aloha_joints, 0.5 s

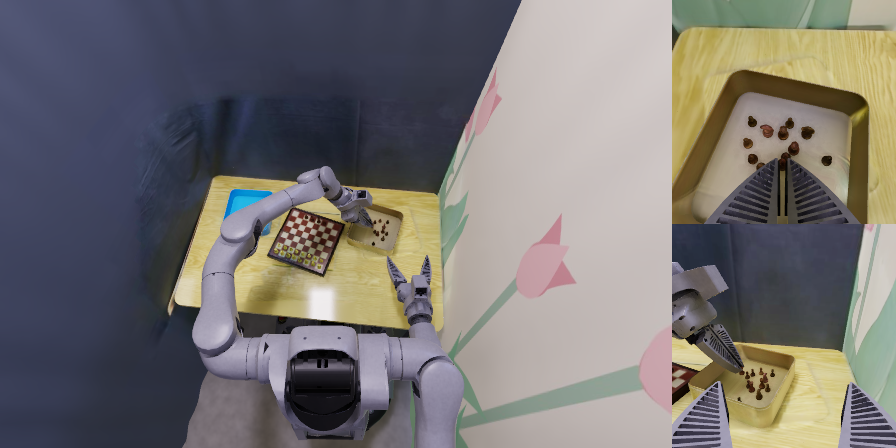R joints -144 4 8 -167 4 -23 7, 354 -258 172, 93 0 -36, 1 -100 1, 119. L joints -8 14 91 -64 -38 31 -54, 547 -146 59, -5 -53 -85, -100 9 0, 6. Camera -95 -33 1272, 47 1 -88, 0 -100 -1
[-0.142, 0.243, 1.597, -1.125, -0.655, 0.548, -0.935, 0.05, -2.521, 0.071, 0.145, -2.908, 0.064, -0.406, 0.117, 0.99]

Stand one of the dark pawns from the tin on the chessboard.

[-0.195, 0.488, 1.590, -1.379, -0.680, 0.580, -0.961, 0.01, -2.521, 0.071, 0.145, -2.908, 0.064, -0.406, 0.117, 0.99]
